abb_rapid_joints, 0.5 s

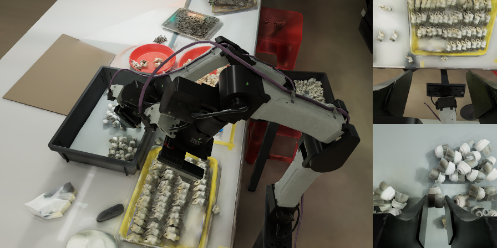R joints 31 143 117 -16 26 19, 575 15 60, 80 -4 -59, -3 -100 2, 25. L joints 11 85 110 -88 5 9, 271 295 321, 47 1 -88, 1 -100 -1, 87. Camera 191 660 908, 14 -62 -77, -98 -21 -1
T_ROB_R: MoveAbsJ [30.6,142.9,117.5,-15.7,26.0,19.4], vmax, fine, tool0;
T_ROB_R: g_MoveTo 24.8;
T_ROB_L: MoveAbsJ [11.0,84.9,110.0,-87.5,4.5,9.4], vmax, fine, tool0;
T_ROB_L: g_MoveTo 87.0;

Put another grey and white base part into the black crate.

T_ROB_R: MoveAbsJ [30.6,142.9,117.8,-15.6,26.1,19.5], vmax, fine, tool0;
T_ROB_R: g_MoveTo 37.0;
